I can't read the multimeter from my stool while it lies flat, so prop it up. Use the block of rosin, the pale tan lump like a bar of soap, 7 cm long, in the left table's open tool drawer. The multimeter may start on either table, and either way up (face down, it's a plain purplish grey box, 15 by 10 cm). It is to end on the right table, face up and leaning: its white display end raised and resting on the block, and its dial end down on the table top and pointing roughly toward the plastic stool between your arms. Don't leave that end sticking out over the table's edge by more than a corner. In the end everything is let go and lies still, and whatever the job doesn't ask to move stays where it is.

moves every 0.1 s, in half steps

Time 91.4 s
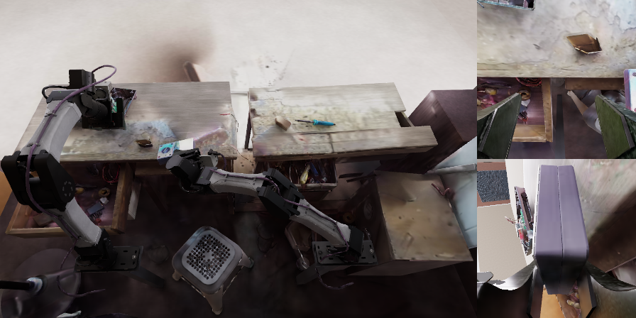C558 R445709389476537589522592468033 L391682401499585553600501501086

R494416499509506520490 L493486517510500502500
R494420499509506518490 L493486515508500501500
R494418501509506518490 L493486515508500501500
R494418501509506518490 L493486515508500501500
R494418499509506518490 L493486517510500502500
R494420499509506518490 L493486517508500501500
R494420501509506518490 L493486515508500501500
R494418501509506518490 L493486515508500499500
R521410510509500518490 L493486515508500499500
R547402519511496516490 L493486515508500499500
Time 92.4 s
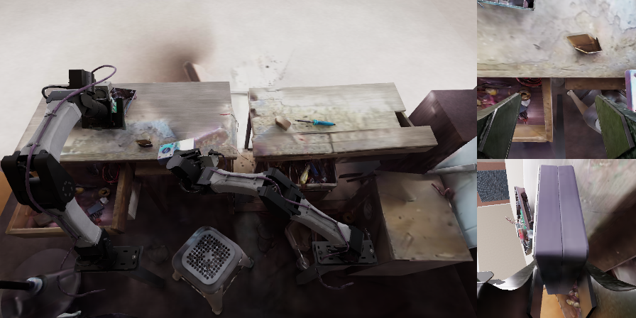C558 R447710388476539589524591467033 L391682401499585553600501501086

R566392528511490516490 L493486515508500501500
R564376542517486521490 L493486515508500501500
R564374554518484526490 L493486515508500501500
R564382552518482524490 L493486515508500501500
